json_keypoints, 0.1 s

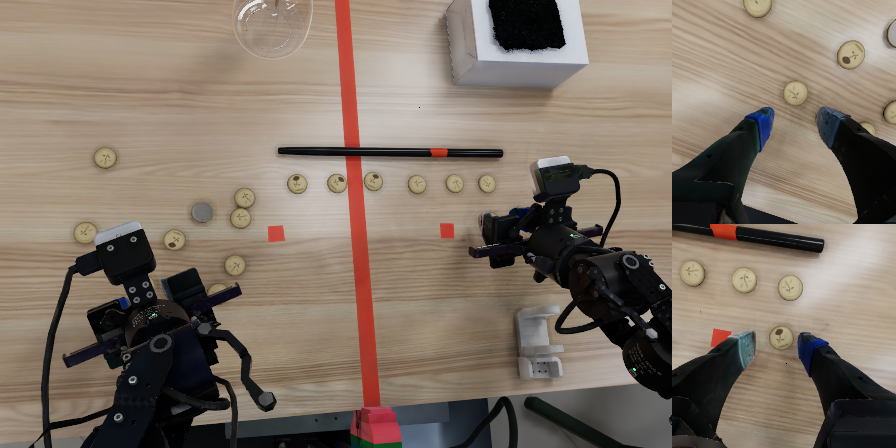R 302 -175 27, 53 8 -84, 14 -99 -1, 34. L 220 245 31, 38 16 -91, 36 -93 -1, 38. Camera 151 201 701, 20 -24 -95, -6 -97 23
{"right": {"points": [238.7, -185.0, 127.9, 298.4, -148.5, 26.8, 305.9, -201.7, 26.3]}, "left": {"points": [173.8, 226.1, 140.1, 230.1, 218.0, 30.7, 209.6, 271.7, 31.2]}}

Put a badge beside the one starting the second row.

{"right": {"points": [236.3, -201.3, 147.3, 296.8, -168.6, 45.5, 301.9, -221.4, 45.4]}, "left": {"points": [174.4, 225.4, 139.7, 230.8, 216.6, 30.3, 210.2, 270.4, 30.5]}}
